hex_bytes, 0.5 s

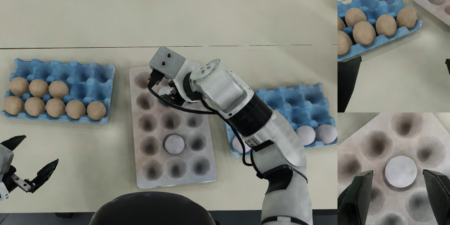R -1 647 290, -48 84 26, 52 4 85, 48. L -255 624 151, 49 47 73, 83 -1 -55, 81. Camera 725, 0 94 35, 100 0 0

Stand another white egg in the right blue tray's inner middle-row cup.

80B7EA80B7F67F881269E800800800800800800007
